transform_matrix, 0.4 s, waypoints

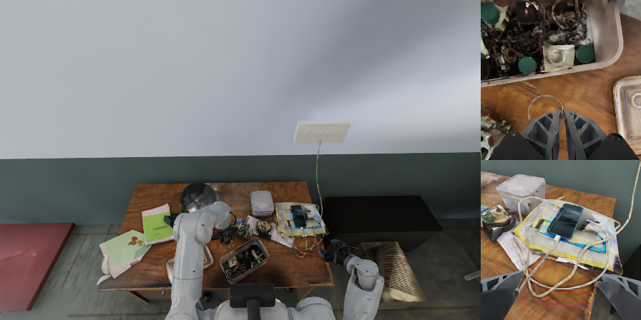R 354 -412 180, 74 30 -60, 38 -93 0, 79. L 402 102 106, -21 -7 -98, -35 94 0, 2. Camera -71 31 1301, 68 -1 -74, -2 -100 0
right matrix: 0.556 0.375 0.741 0.354 0.223 -0.927 0.302 -0.412 0.800 -0.003 -0.599 0.180; gripper: 0.079
left matrix: -0.915 -0.347 -0.206 0.402 -0.340 0.938 -0.072 0.102 0.219 0.004 -0.976 0.106; gripper: 0.002

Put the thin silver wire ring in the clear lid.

left matrix: -0.912 -0.354 -0.206 0.399 -0.346 0.935 -0.076 0.115 0.219 0.002 -0.976 0.127; gripper: 0.000
